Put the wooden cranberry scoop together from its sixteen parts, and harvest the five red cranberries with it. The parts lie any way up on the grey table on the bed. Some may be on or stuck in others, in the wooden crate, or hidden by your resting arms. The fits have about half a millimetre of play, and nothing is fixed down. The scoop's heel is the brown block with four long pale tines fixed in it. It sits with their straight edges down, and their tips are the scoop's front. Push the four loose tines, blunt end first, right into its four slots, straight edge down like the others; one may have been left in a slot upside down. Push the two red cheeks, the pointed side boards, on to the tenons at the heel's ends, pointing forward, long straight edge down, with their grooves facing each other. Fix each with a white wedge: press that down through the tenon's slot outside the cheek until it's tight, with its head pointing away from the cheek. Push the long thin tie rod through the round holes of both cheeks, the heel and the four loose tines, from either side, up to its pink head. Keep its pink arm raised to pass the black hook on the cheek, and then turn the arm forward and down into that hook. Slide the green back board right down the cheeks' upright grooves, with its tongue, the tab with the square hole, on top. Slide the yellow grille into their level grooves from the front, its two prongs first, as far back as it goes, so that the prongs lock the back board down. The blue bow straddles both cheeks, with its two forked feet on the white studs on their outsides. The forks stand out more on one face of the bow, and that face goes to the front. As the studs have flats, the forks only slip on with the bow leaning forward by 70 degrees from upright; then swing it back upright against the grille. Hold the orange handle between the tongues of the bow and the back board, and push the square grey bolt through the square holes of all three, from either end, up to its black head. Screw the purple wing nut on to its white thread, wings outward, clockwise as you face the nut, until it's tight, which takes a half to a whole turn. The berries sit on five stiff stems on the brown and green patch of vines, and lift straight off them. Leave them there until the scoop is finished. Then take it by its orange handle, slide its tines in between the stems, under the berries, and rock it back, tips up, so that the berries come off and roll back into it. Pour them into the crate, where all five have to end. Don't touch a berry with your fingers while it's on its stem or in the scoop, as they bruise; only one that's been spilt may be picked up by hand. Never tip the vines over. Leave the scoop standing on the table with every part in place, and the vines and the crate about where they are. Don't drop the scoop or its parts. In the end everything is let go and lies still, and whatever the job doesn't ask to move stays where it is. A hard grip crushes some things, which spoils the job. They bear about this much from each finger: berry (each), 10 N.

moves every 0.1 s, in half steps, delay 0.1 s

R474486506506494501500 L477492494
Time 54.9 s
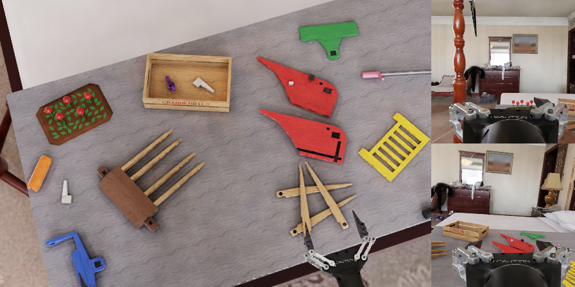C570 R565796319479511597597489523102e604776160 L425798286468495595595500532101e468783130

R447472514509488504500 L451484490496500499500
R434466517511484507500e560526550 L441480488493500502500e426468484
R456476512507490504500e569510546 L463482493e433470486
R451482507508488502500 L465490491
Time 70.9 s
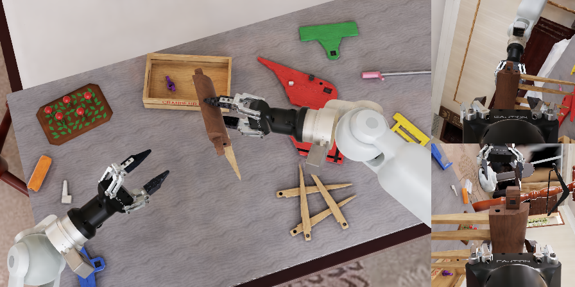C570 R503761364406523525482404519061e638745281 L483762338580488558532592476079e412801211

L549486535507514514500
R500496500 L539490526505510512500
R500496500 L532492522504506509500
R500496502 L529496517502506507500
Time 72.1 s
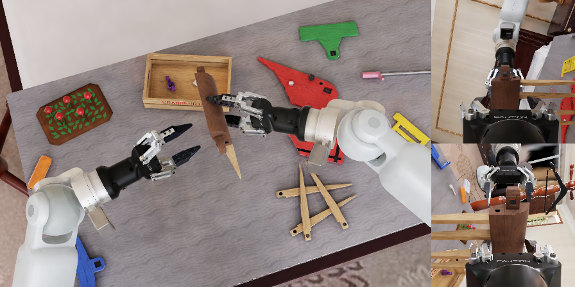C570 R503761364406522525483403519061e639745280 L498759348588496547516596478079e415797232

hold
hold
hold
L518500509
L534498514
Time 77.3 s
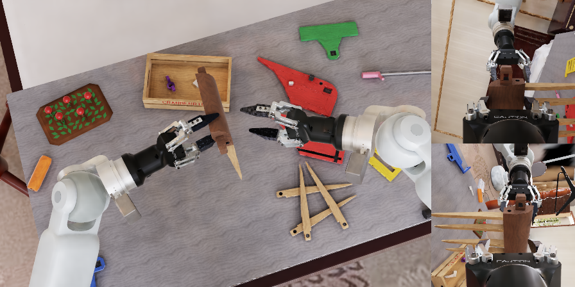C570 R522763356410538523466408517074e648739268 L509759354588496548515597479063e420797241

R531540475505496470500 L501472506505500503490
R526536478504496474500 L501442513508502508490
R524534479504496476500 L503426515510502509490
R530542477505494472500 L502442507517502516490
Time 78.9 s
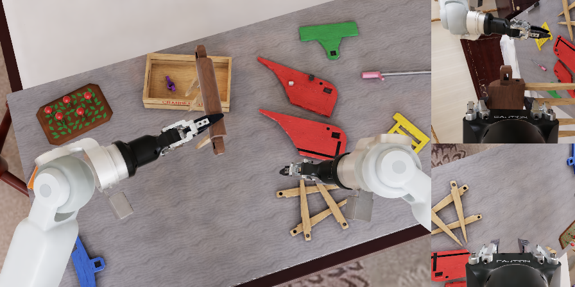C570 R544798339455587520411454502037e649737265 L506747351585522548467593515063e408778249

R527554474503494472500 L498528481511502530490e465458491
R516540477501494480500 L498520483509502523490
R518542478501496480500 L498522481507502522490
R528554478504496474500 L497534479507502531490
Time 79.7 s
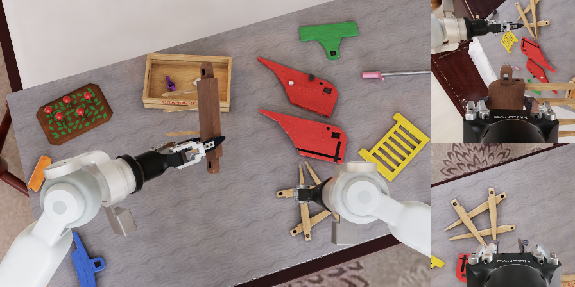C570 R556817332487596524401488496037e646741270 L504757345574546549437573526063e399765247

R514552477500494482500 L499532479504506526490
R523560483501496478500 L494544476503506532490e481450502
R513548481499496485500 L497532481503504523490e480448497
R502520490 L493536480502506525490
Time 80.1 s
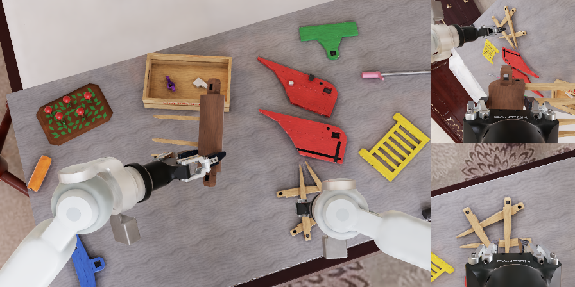C570 R560827328499597524400501492037e644744272 L504763340567558547427561530063e397758248

R499504498 L492554473500510533490
L494562468499512537490
L496562464497514536490e489412510
Re499486506 L494564464495516536490e488384507
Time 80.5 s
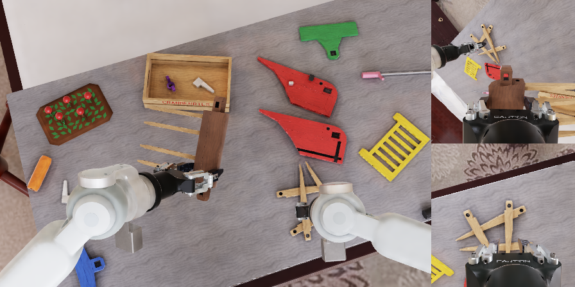C570 R560827328499597524400501492037e644744273 L503774334555573541417542536063e396748250

Re499484506 L485566468495514536490
L486546480498508524490
L493546478499510520490e508434508
L492560473496514526490e516418512
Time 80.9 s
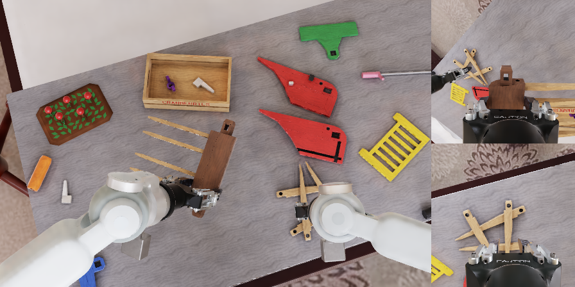C570 R559828328499597524400501492037e644742273 L501784329544583535414528543063e396731252

L490556475496512524490
L491554477497512522490
L490562473497514522490e524450518
L491566469496514524490
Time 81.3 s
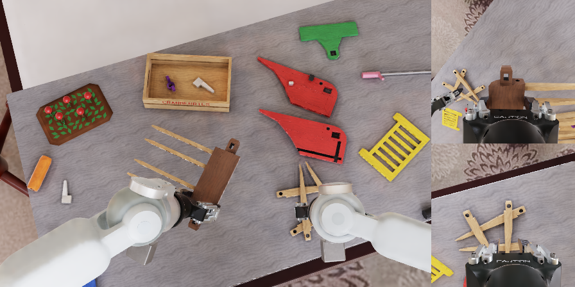C570 R559828328499597524400501492037e644742274 L500795324534590528415516550063e400721255

Re499486504 L489568470497512522490
Re499484504 L493570471497512520490
L491572469496512517490e531476526
L495548478497508512490e529460517
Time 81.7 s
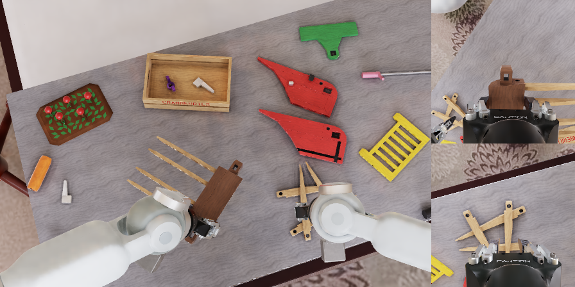C570 R559827328499597524400501492037e644740274 L500809318524594523418507557063e404717260

L490546483499506512490
L490560481499506512490
L493574469497506512490
L494566474498506508490e526488521
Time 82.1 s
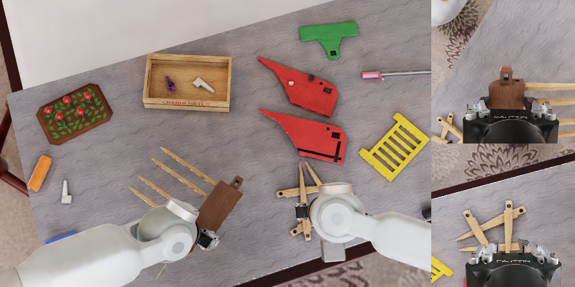C570 R559828328499597524400501492037e644740274 L498820314518596522420501560063e409715263

L495554478499504504490e529476517
L489544487501502506490
Re499486504 L492528492
Re499486504 L497524495e520482511
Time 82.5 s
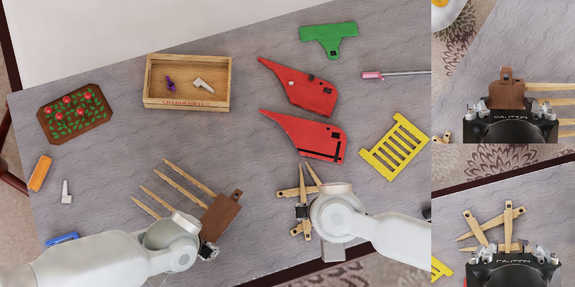C570 R559828328499597524400501492037e644740274 L498828311516597520421501561063e413713266

L498524500e526476512
L492524500
L493520504
L497518503e518488511
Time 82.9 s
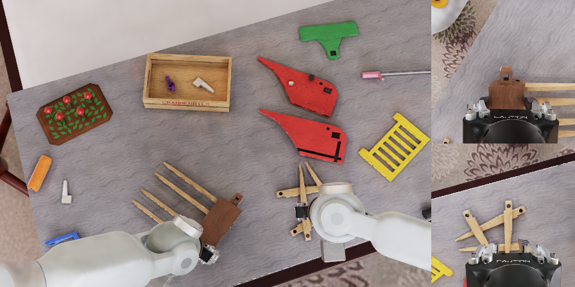C570 R559828328499597524400501492037e644739274 L498832310516597520421501561063e416711268

L498518501e522482510
L493516502
L493516502
L495510503
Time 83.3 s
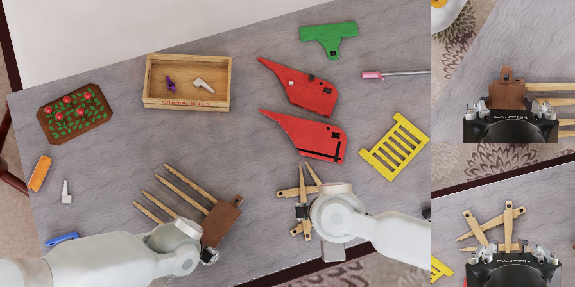C570 R559828328499597524400501492037e644738274 L498835310516597520421501561063e418710270

L495506503e507494504
L497504503e507492504
L495502505
L497502503
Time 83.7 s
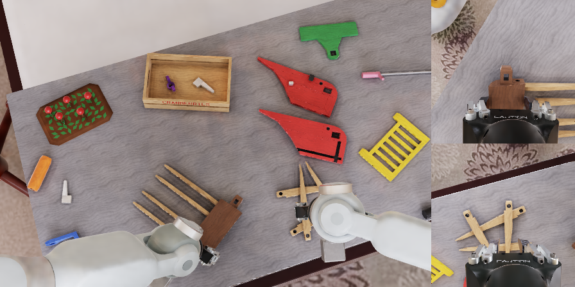C570 R559828328499597524400501492037e644738274 L498835310516597520421501561063e419709270

L497502503
L498502501
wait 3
L497504503
L497508505
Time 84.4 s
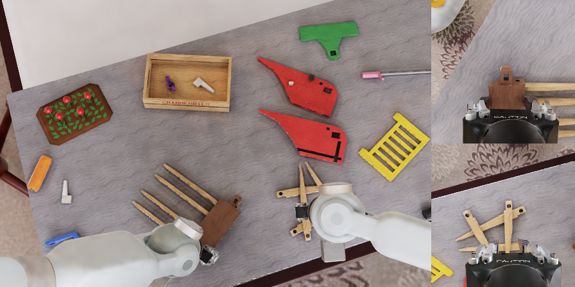C570 R559828328499597524400501492037e644738274 L497836311516597521421500561063e419710270

L497508503
L497508503
L500506502e509492504
Le510492502
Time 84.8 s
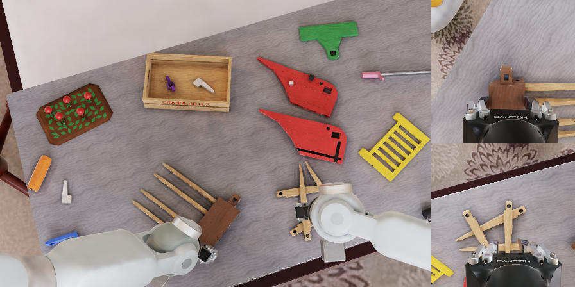C570 R559828328499597524400501492037e644738274 L497837312516596521421500561063e419710271

hold
hold
hold
L499500498500498500514
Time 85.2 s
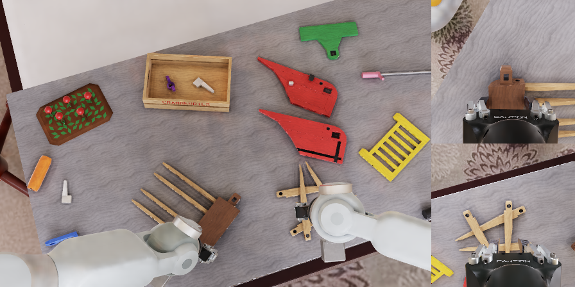C570 R559828328499597524400501492037e644738274 L497837312516596521421499561063e420709271

L499500498500498500513
L499500496500500500511
hold
hold
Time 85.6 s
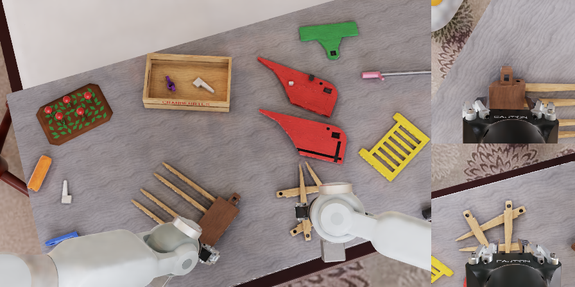C570 R559828328499597524400501492037e644738275 L497837311516596521421500561074e420709271

hold
hold
R500524508
R498548516
R501554513
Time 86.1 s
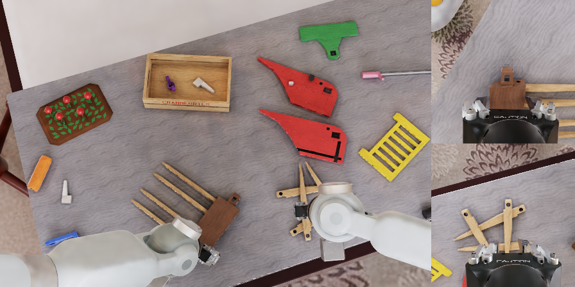C570 R559832330499597525400501492037e643739275 L497837311516596521421500561075e420709271

R500546510
R500534508
R501526504
R501514502498502500463 Le508492502
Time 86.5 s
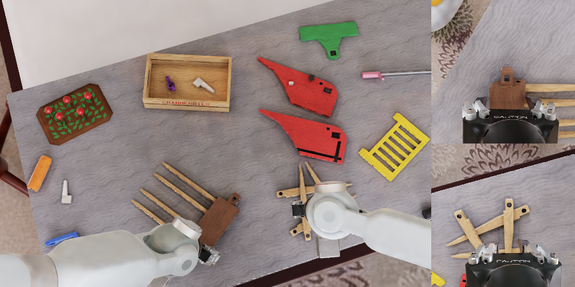C570 R559839331499597524400501492037e641741277 L497837311516596521421500561075e420709271

R500506500498502500463 Le508492502
R498502501500500500476
R498500501500498500486
R500500502500500500486
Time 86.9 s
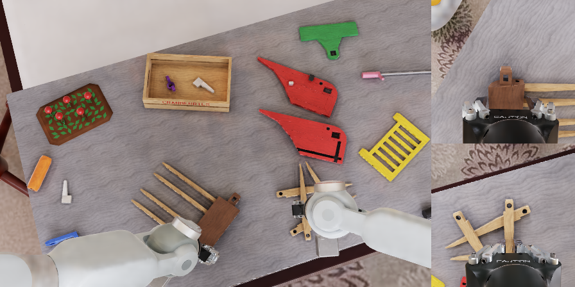C570 R559840331499597523400501493015e641742278 L497837312516596522421499561075e421708271

R500500502500500498486
R500488500
R498474500
R500466502
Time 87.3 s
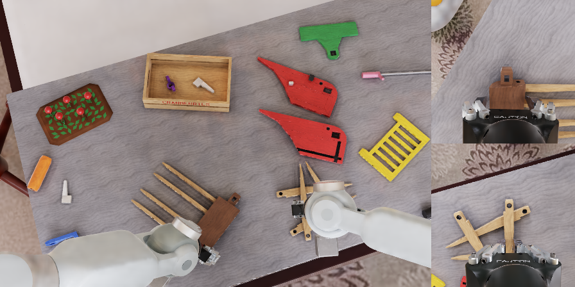C570 R559838331500597523400502493015e641741278 L497837311516596521421499561075e421708271

R499468504
R500472502
R500478502
R502482500
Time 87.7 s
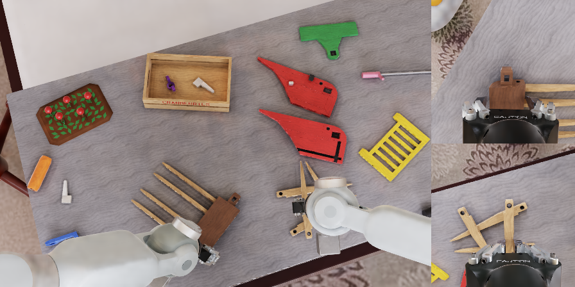C570 R559832331500597523400502493015e642740277 L497837311516596521421499561075e421708271

R502482500
R502482500
R501482502
R502486500
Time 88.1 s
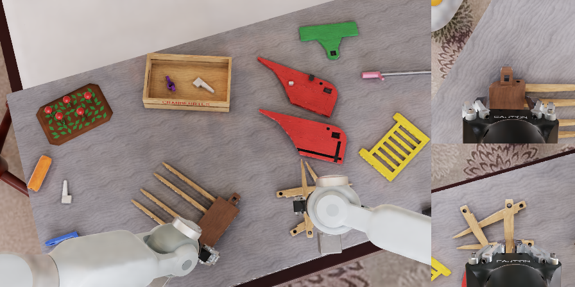C570 R559829331500597523400502493015e642739277 L497837311516596521421499561075e421708271

R501492502
R500498500
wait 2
R479474503507498514490 L497474497
R455448506514498526490 L492448492
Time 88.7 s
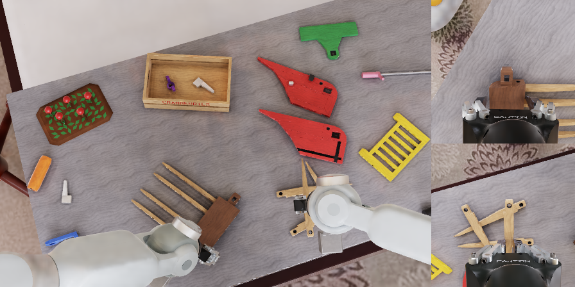C570 R557827331495597525400497492015e643739275 L496836311516597521421500561075e420706269

R455448508516498527490 L501430504501498494500
R453462505512496526490 L511428515501494488500
R467476502510498519490 L510444519501492488500
R468478503510498519490 L514450526500490484500
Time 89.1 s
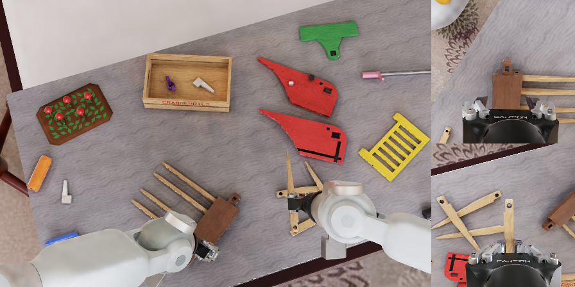C570 R547818333478591534403480490015e647737269 L497823312521595522419504558075e416700264

R460476503511496521490 L521446534499488479500e487482476
R470480503510498519490 L515450541502488482500e493480480
R467482500508498518490 L510450544502488482460
R462480503511498521490 L512448544501486478460
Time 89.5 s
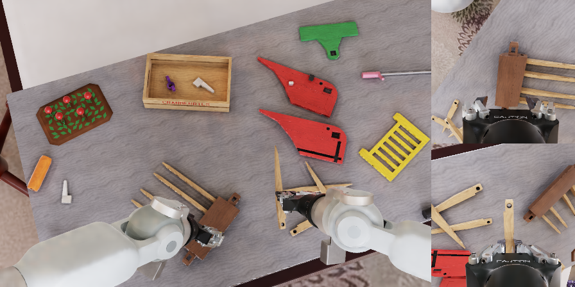C570 R539813334464584540407467486015e649736265 L502814318533592523416517551064e413698260

R467482502510498519490 L509450546503488480460
R469488499508498518490 L508450543503488480479
R463484501509498521490 L507444547501486478491
R469488499508498518490 L503446546503488480500e486496482
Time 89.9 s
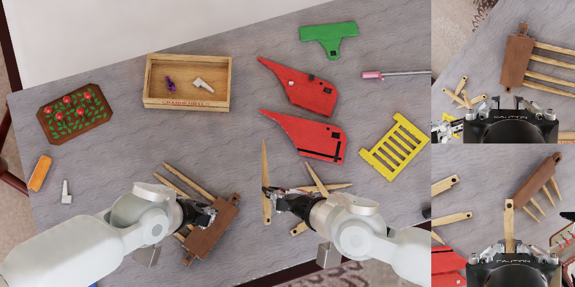C570 R531808336450573546414454481015e650736262 L504803326545585527415530544025e409699256

R467486500508498518490 L499446545503488480500e488496483
R465486502509498521490 L497444547503488478500
R465488500510498519490 L494448548503488480500
R467490498508498518490 L499456547502490482500
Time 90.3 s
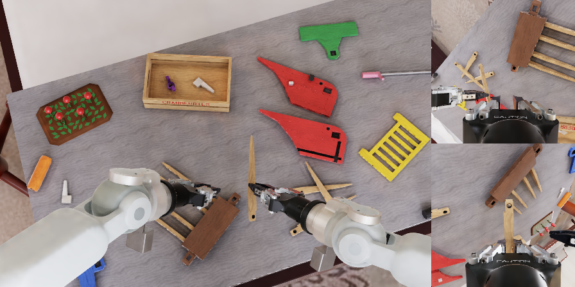C570 R524804337440561551421443476015e651737262 L504792335555577532418542538025e406699253

R466488498508496518490 L502464544502490482500
R471492499506498516490 L501472537504492484500
R480496499503498511490 L501478529502494490500
R480498499504498509490 L498490516
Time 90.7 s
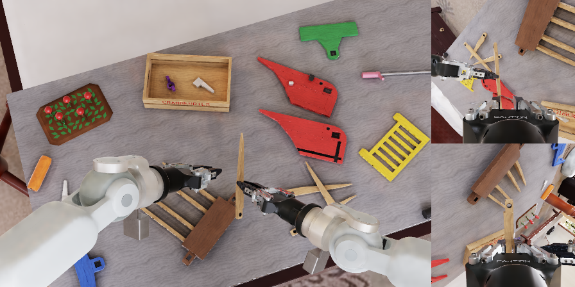C570 R518800337432551552429435471015e650738263 L505787341561571536421550534025e404701252

R481494502505498512490e497518503 L498496508
R482498498504498509490e498518501
R487500501502500507490
R485496501502500507490 Le506488499
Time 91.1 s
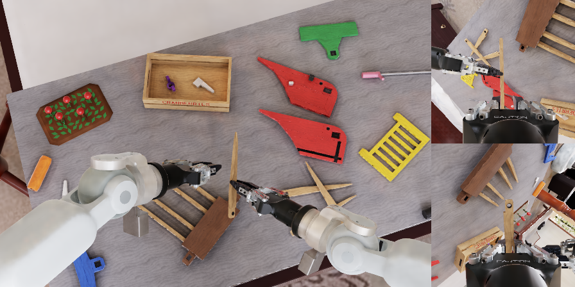C570 R514799337428544553434432468015e649741264 L505786342561571537421551534025e405701252

R487494503504500507490 Le506486499
R485496501504498507490
R490502498
R496504499
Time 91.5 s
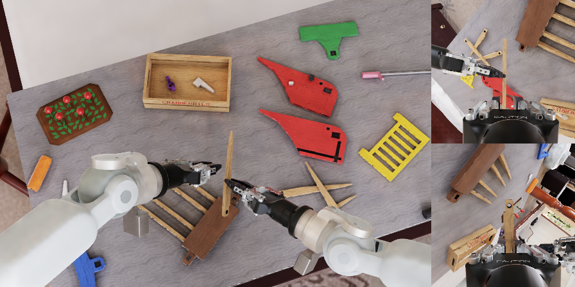C570 R512797337426539554438430466015e649742265 L505786342561571537421550534025e405700252

hold
hold
hold
hold
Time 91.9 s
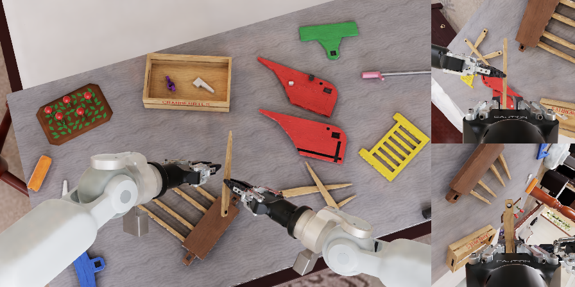C570 R511798337426539554438430466015e649742265 L505786342561571537421550534025e406700253

L511510505
L522520512500500498500
L522524510
L517518508
L515512508
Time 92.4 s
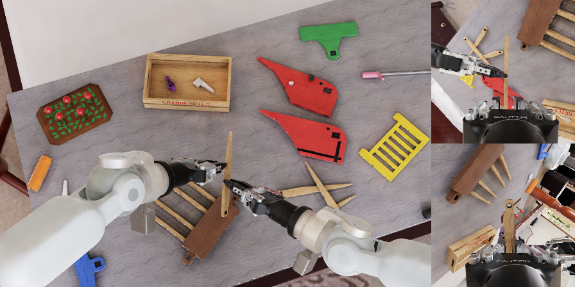C570 R511798337426540554438430466015e649742265 L509790345561570537421551534025e408702256

L513512507500502498500
L511512507
L505508503
L508506502
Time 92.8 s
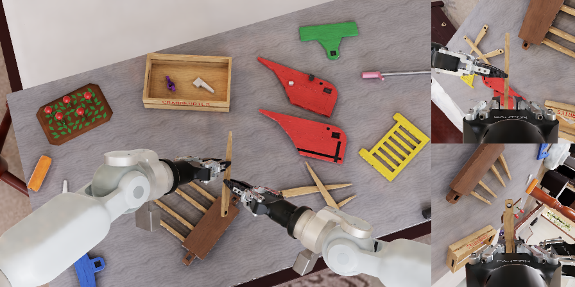C570 R511798337426540554438430466015e649742265 L511792346562569536422552534025e409703259

L509508504
L509512504
L503506503502500500475
L502502500502500500475
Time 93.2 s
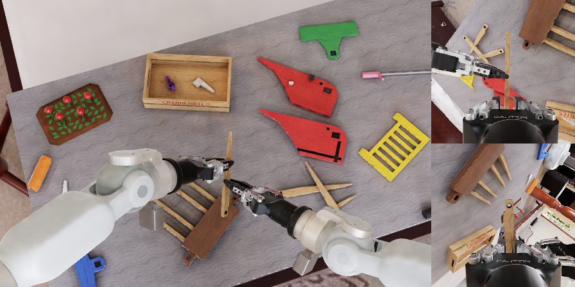C570 R511798337426540554438430466015e649742265 L512793347562569537422552534015e410704260

L500502498500500500486
L501502496500502500494
L501502496500502500494
L501502496500500500494
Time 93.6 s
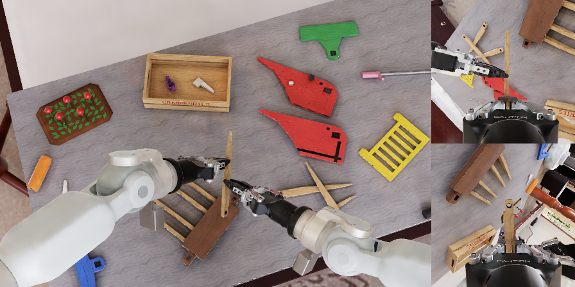C570 R511798337426540554438430466015e649742265 L512793347562569537422552535007e410704260

hold
hold
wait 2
R500500500500500502514
R500500500500500502514
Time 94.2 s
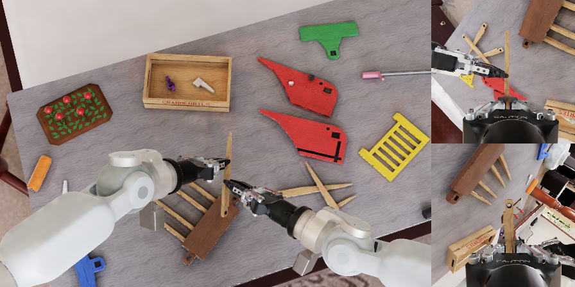C570 R511798337426539554438429466016e649742265 L512793347562569537422551535007e410704260

R502500500500500500511
L499498504
L499498504
hold
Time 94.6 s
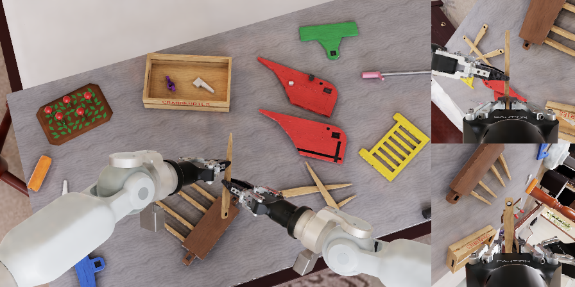C570 R512798337426539554438429466027e649742264 L512793346562569537422552535007e410704260

hold
R511494490
R520488484
R515492487
R511494488
R514492487
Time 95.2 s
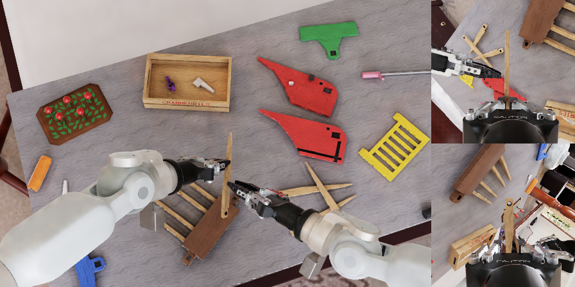C570 R515796335426539554438429466027e651739261 L512793346562569537422552535007e410704260

R514494487
R511496490
R509496490
R511496490
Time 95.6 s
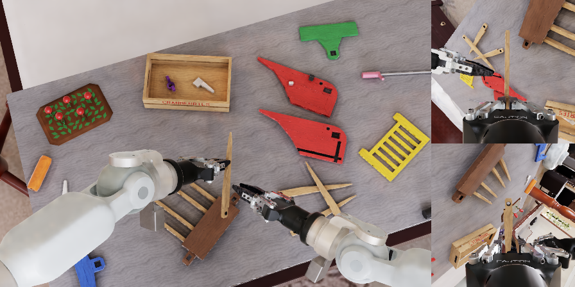C570 R517795333426539554438429466027e652737257 L512793346562569537422552535007e410704260

R511496488
R508498492
R501500494
hold
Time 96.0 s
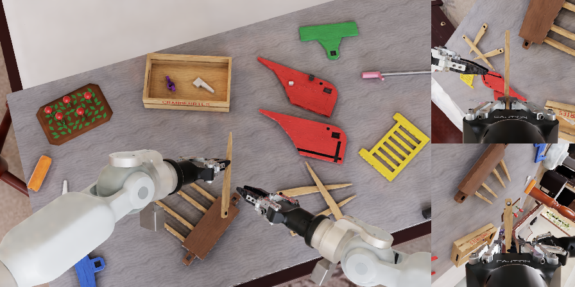C570 R519794332426539554438429466027e653736255 L512793346562569537422552535007e410703260

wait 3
R497498497509488496500 L482502500490488506494
R493494496519476490500 L464502497481476510494
R496500501522474487500 L458512496481472512494
R495504503523472489500 L456526493481472512494
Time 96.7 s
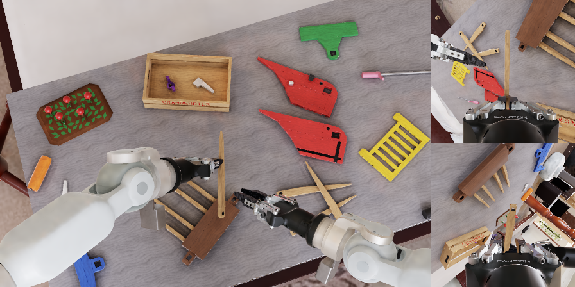C570 R517794330420539547440437450027e653736255 L506794347553576538415550517007e411701259

R493508502523472489500 L457534491481474512494
R495512503521474489500 L456534493481472512494
R492512500521472489500 L456536493479472511494e506502508
R493514502523472489500 L455534497481472512494e507508512
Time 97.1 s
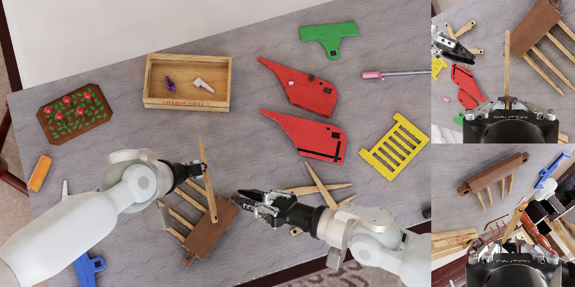C570 R515797328415539535449452429027e652737257 L497801344538586535410543491007e413698260

R491512504523474489500 L457536500481470510494
R491514502524474487500 L458538496479472509494
R490512500523472489500 L453540497479472511494
R491514502521472489500 L453542499481470512494
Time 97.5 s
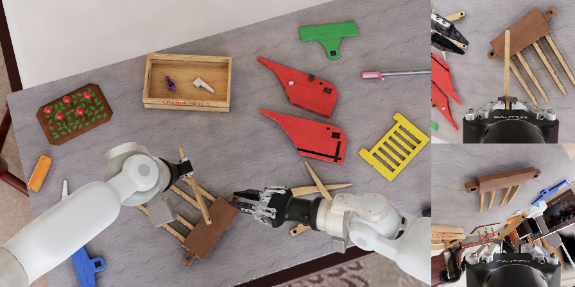C570 R513800326412541523463469412027e651739261 L488808344525593528412534465007e416699263

R493514504521472489500 L453542497481470512494
R491512504523472489500 L452546494479472511494
R491516502523472489500 L453546499481472512494
R489516502523472489500 L453546499481470512494
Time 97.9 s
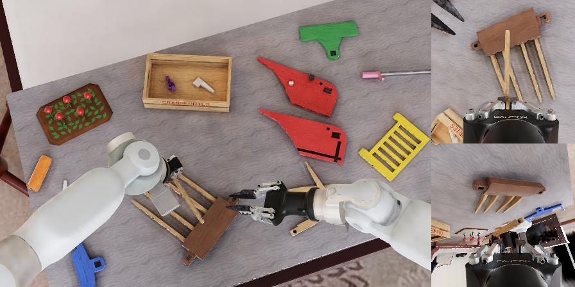C570 R512804325412546511481487403027e648741267 L479816342512598518420520443007e420702268

R489514502523472489500e483522527 L454548495479470511494e512542528
R490514500521472489500e483522527 L453552497479470511494e509550529
R490518500521474489500 L462560497481472510494
R490518500521474489500 L463562499483476510494
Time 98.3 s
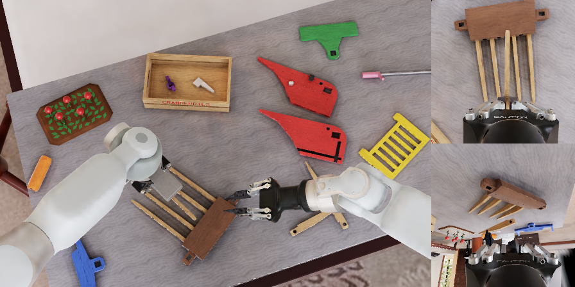C570 R510808324415553501502504400027e645744272 L470826341502600505434505425007e423709273

R491506502514484495500 L476542498488486505494
R491508502514482493473 L490546500498494501494e494544509
R492518498519474488473 L498560500e492554508
R486516499523472489484 L500548492
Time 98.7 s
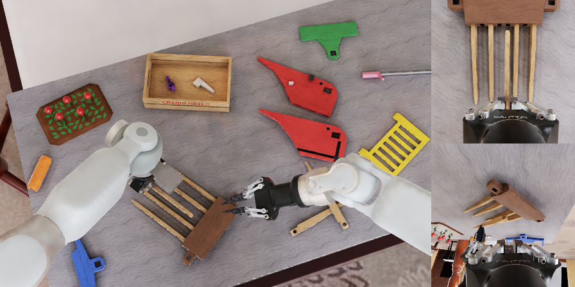C570 R509811323419559494519515403000e641746277 L467837341499600501438500421007e425716276

R488518499523472489500 L497516497
R488520497521470489500 L497498503
R488520499521472489500
R488520499523472489500 Le492514498
